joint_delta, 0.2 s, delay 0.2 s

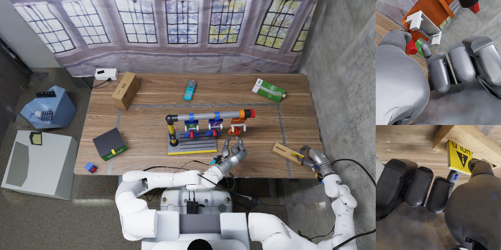R joints -101 -61 25 -73 -8 32 3, 394 -569 68, 31 39 -87, -82 58 -3, 24, tips -51 -143 238, -48 -175 237, -21 -141 139, -5 -146 136, 10 -155 126. L joints 19 26 88 -123 150 -26 -38, 441 -182 215, 100 2 8, 2 -100 4, 22, tips -45 147 226, -45 178 225, -19 148 133, 3 148 132, 18 157 122. Camera -38 34 1387, 43 1 -90, -1 -100 -2

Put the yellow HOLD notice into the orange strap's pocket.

R521500475509492499491476t506490495i504510496 L500500500500500500500502t500501500i500499500
